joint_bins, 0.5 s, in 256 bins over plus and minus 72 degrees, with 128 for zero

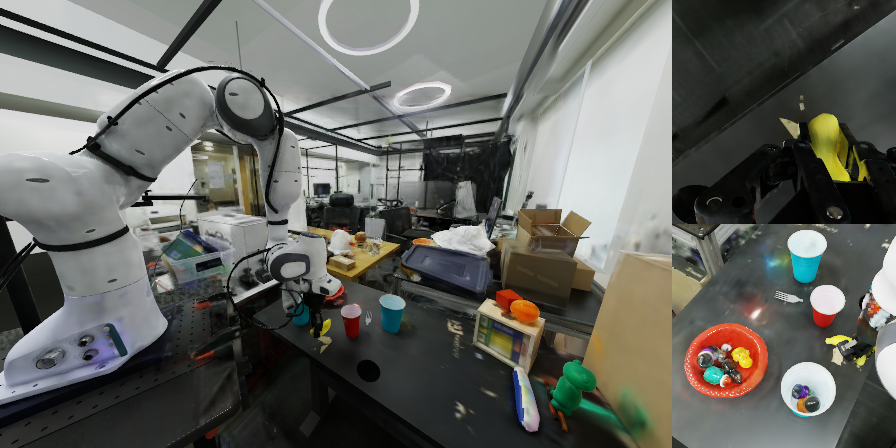R joints -8 45 0 -136 0 182 9, 438 -62 62, 0 0 -100, 31 95 0, 27. Camera 175 -564 559, 57 80 -21, 81 -58 -1

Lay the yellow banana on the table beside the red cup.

127 137 128 141 128 125 128 1
